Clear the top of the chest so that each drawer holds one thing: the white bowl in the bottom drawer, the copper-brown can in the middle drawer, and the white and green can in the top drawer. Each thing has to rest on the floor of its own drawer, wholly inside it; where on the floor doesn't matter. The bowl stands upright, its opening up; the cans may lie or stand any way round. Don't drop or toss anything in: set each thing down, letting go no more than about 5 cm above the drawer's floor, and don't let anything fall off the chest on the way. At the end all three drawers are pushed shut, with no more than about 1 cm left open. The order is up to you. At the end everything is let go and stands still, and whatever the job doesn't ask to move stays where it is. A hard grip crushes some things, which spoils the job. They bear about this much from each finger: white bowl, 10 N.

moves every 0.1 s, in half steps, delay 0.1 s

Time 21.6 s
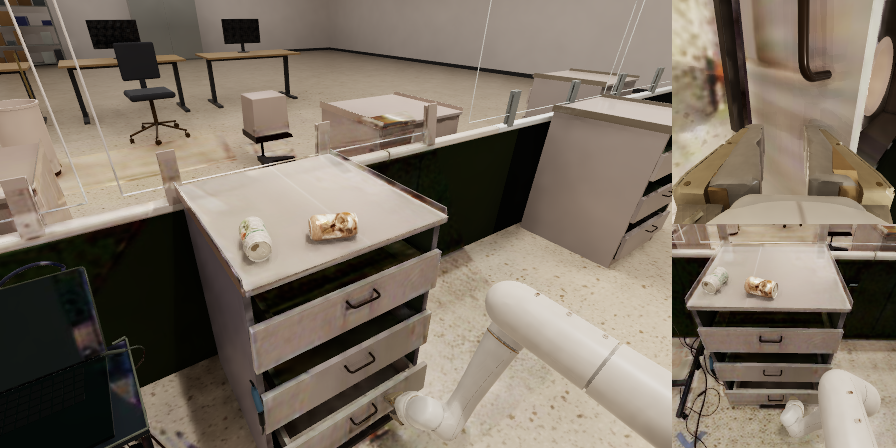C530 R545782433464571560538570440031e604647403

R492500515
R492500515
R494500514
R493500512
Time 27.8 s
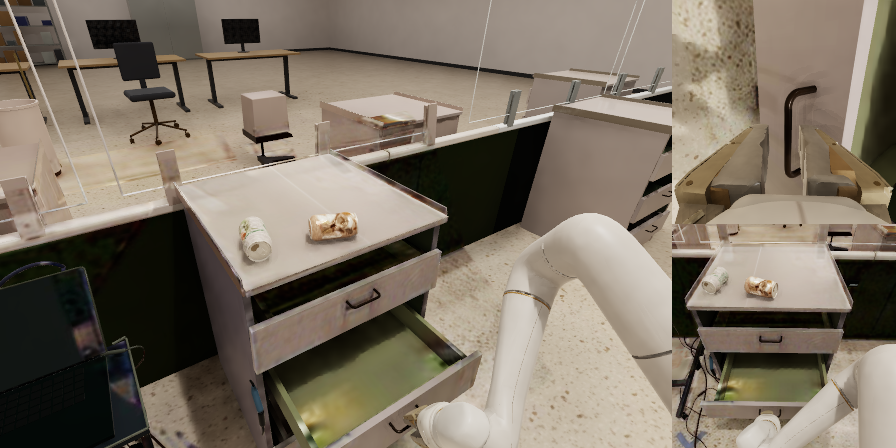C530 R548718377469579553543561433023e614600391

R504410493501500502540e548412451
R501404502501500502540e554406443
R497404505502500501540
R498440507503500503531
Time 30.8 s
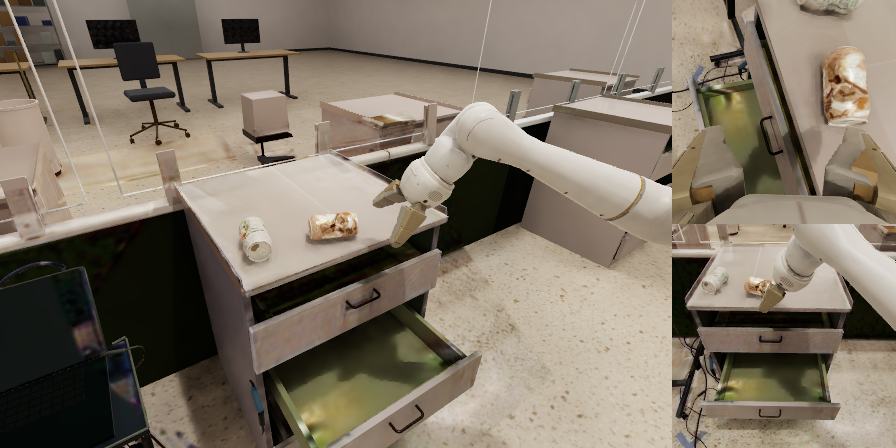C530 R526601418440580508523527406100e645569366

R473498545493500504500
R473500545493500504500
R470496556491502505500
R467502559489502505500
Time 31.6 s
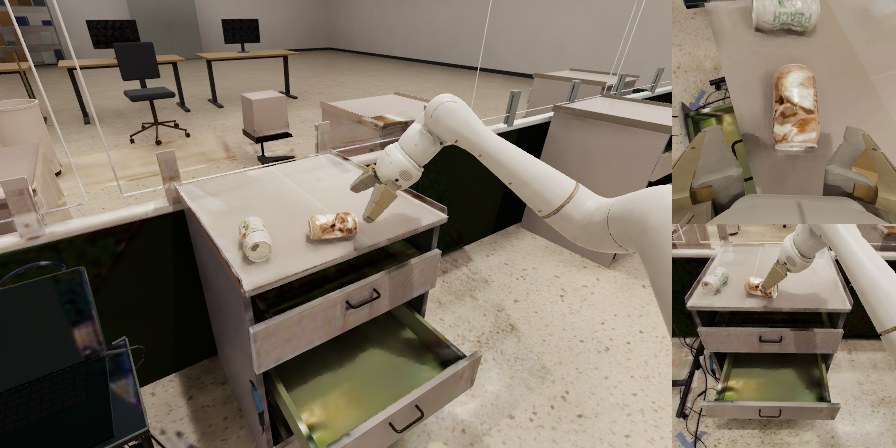C530 R514600436435576499521517404100e627578379

R483516513498500501500
R487512512
R491512511
R492510509
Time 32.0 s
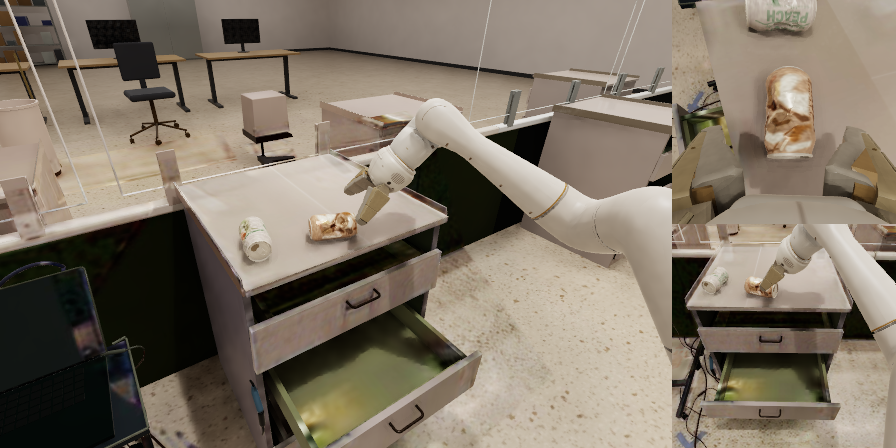C530 R510602437435576498522517404100e623579381

R493510510
R493508510
R493508510498502501500
R495508510
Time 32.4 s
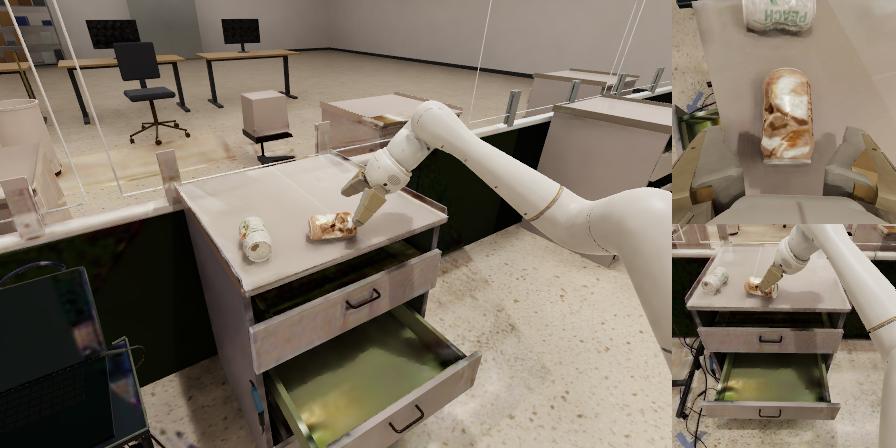C530 R509604438435576498522516404100e622580381

R498506507e498494499
R500504506e501492498
R504500505
hold
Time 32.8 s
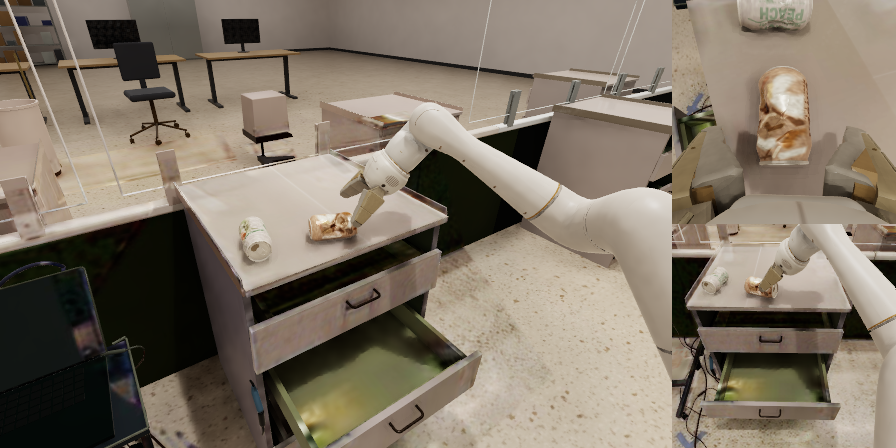C530 R508605439435576498521515403100e621580382

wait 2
R484516502
R469534501
R460548499
R460550499500498500500
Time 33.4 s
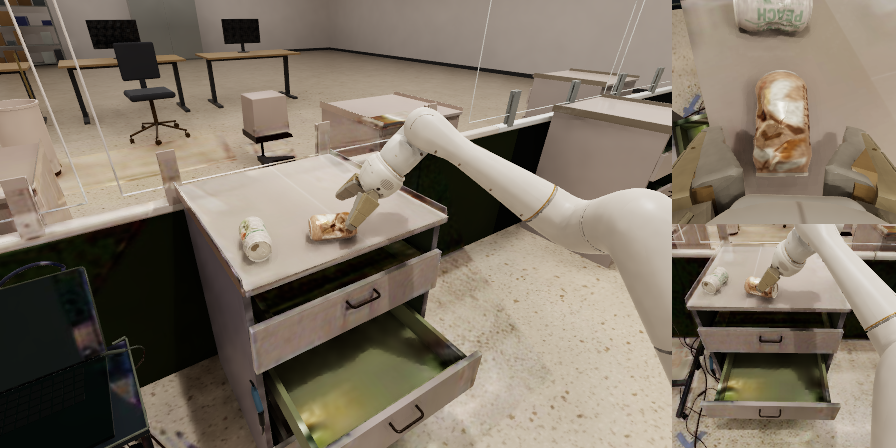C530 R504608439434575499521516404100e619581382

R460548499
R462548498
R476532496500500500493
R491514496500500500493
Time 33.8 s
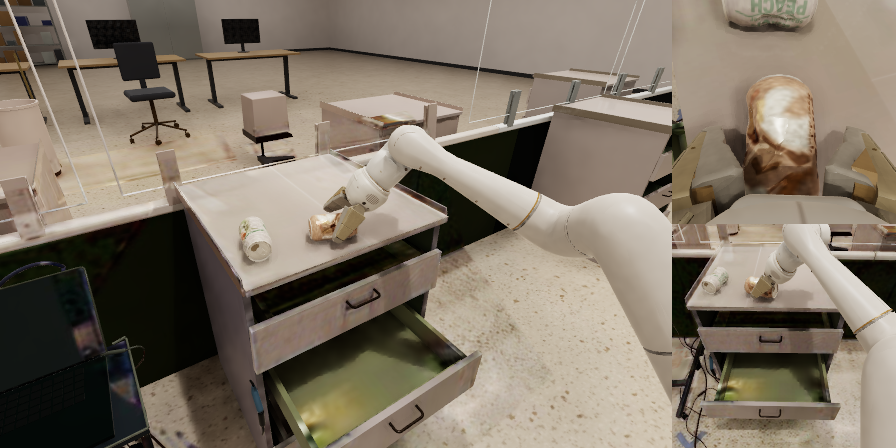C530 R497616439434575499521517404099e615584384

R498504499500500500486
R501502502500500500486
R501502502500500500486
R500502500500500500486
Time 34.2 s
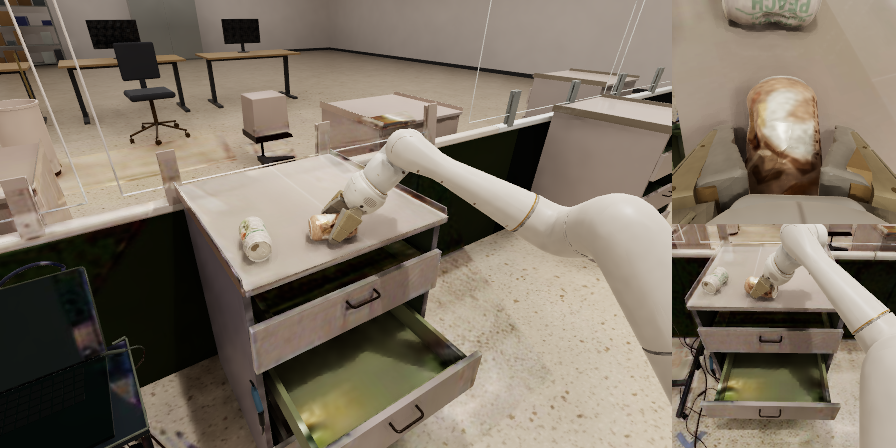C530 R496617439434575499521517404080e615584385

R500502500500500500486
R501502502499500498486
R500502500499500498486
R498502501500500500486
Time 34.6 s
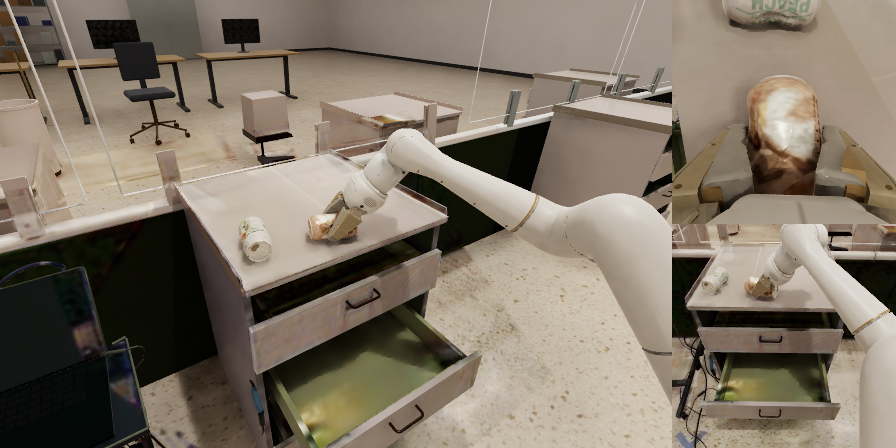C530 R496617439434575499521517404061e615584385

R501500502500500500486
R500500500500500500493
R500500500500500500493
R501478498500500500493
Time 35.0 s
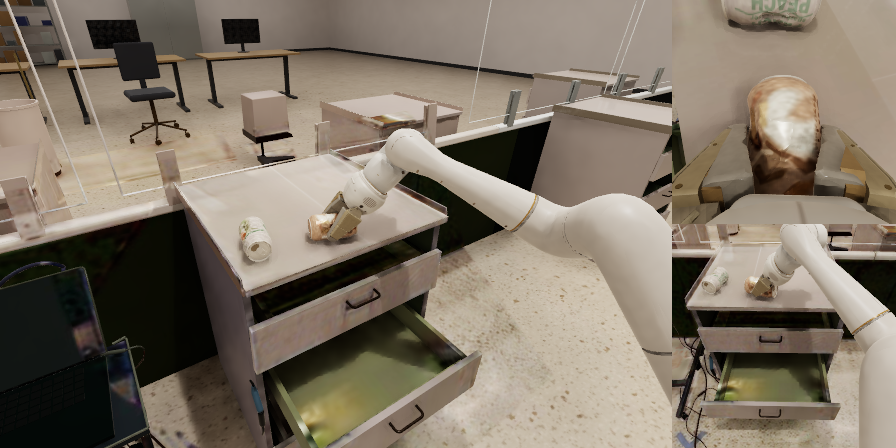C530 R496617439434575499521517404060e615584385

R503456495
R511434480
R518426468
R512450478
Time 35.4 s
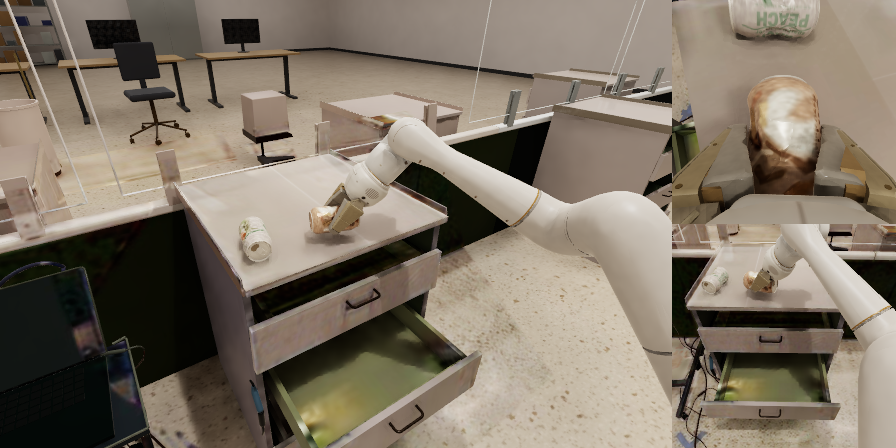C530 R498609437434576499521517404060e614582383

R504478491
R501496498
R501498498
R501496496
R499496496
R499498498
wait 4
R518498476500502500490
R538496452500506500490
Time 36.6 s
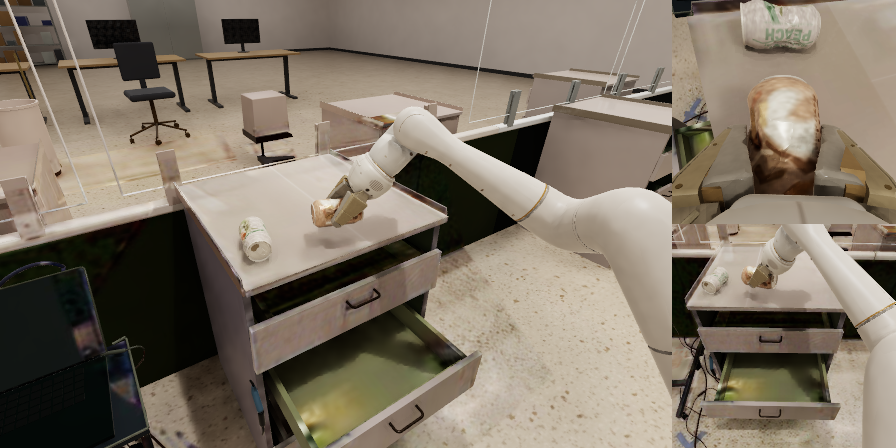C530 R499605434434575499521517404060e617579381

R544492456
R544494458502504499490
R544498450499506498490
R547494445502506499490
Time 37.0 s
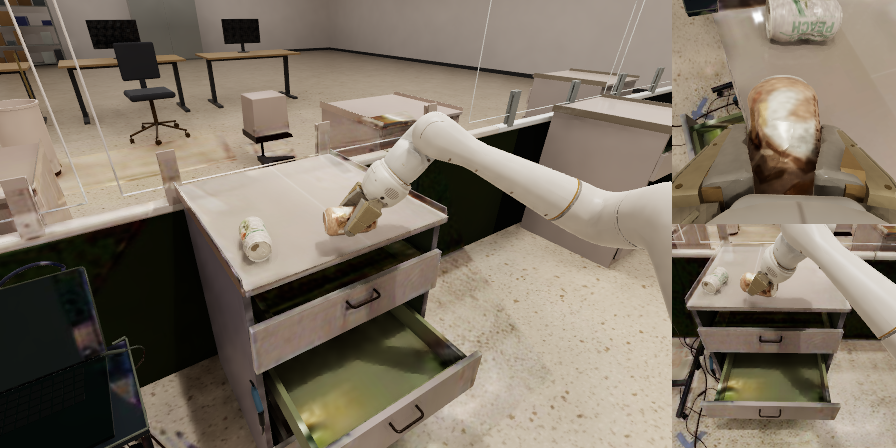C530 R507605424435576501518516403060e629573376

R532494466
R534502467500504500490
R539512455499506498490
R548510449501506498490
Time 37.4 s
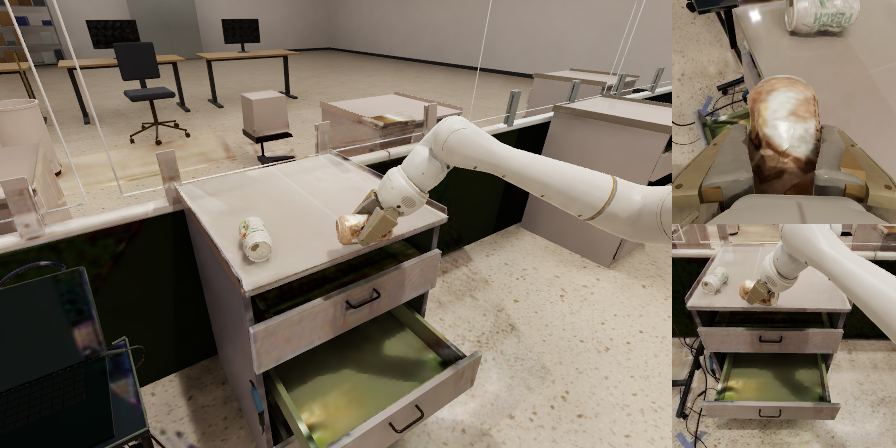C530 R515605415435576503514516402060e640569369

R532504466
R526522476500504500490
R530546473500508500490
R537556471500508500490
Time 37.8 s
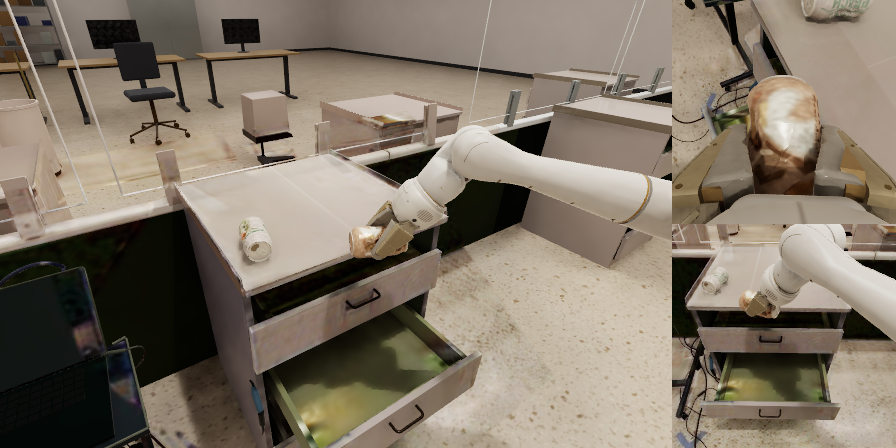C530 R521609407435576505511516402060e648565362

R525532485
R516540498501504498490e513492488
R510560499502506499490e509496493
R515574500499506498490
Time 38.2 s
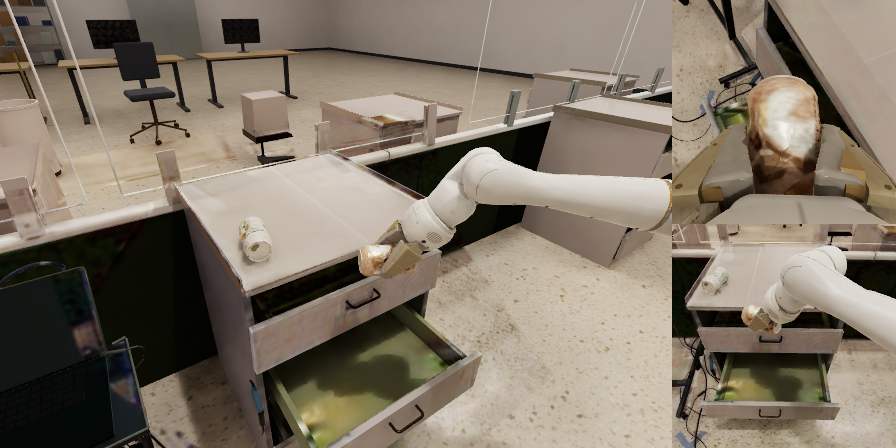C530 R525618403435576508507516402060e653564358

R513550502
R510552505499504498490
R509566508500506500490
R512580507499506498490
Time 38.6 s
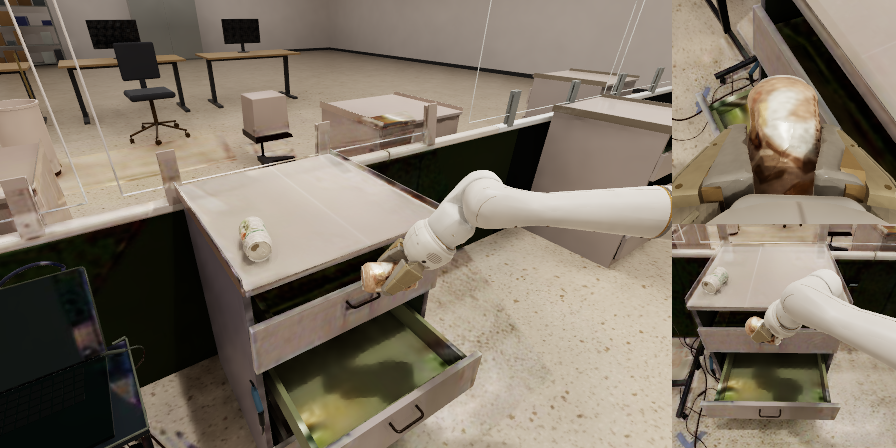C530 R527629403436576510504516401060e655564358

R510554507
R510552505499504498490
R509566508
R512580505499506498490
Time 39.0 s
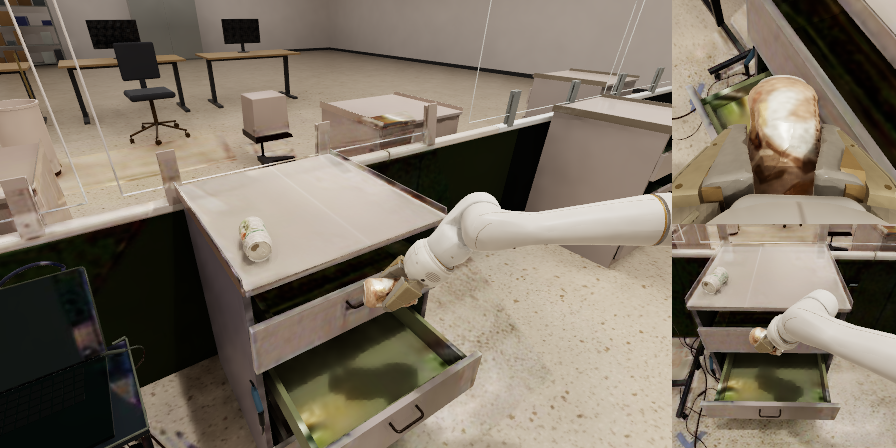C530 R529641404437577512501517401060e655566360

R509554504
R507552502
R506566507500504500490
R512582505498506499490
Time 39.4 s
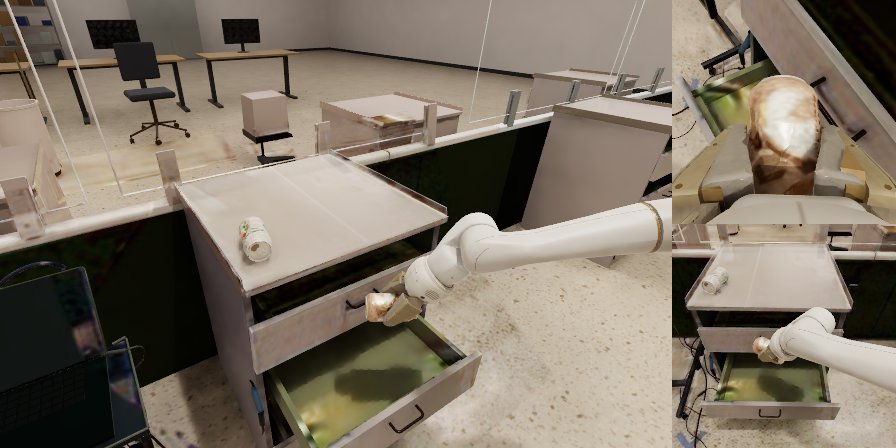C530 R530653405437577514498517401060e654568363

R506554500
R507554502499502498490e485504515
R507566504500504500490e482508518
R511578503499506498490
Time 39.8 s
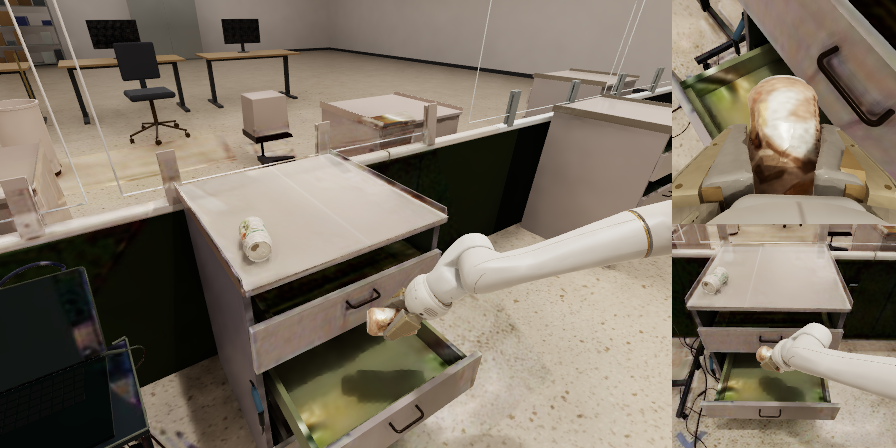C530 R532665405438577516495516401060e652570366

R506554500
R502554501
R502566508500504500490
R506582507499506498490
